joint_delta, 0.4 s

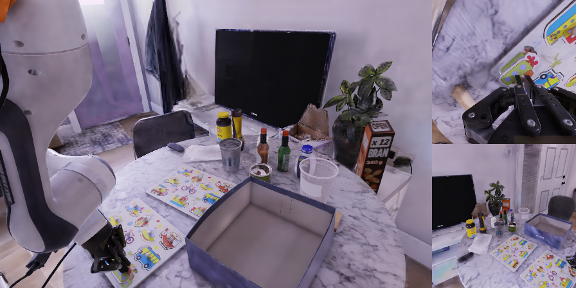R joints -34 21 35 -161 -115 152 163, 280 40 44, 18 -22 -96, 77 63 0, 12. Camera 147 -421 599, 66 58 -48, 64 -77 -6

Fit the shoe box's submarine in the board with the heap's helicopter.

R498537498513478474513489
